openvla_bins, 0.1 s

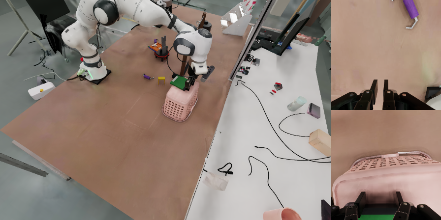R 159 -151 972, -6 58 82, -56 65 -50, 56. L 29 -861 1474, 6 37 93, -90 -39 21, 14. Camera 871, 6 -58 -81

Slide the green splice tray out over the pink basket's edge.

127 127 128 128 128 128 163 128 128 128 128 128 128 40
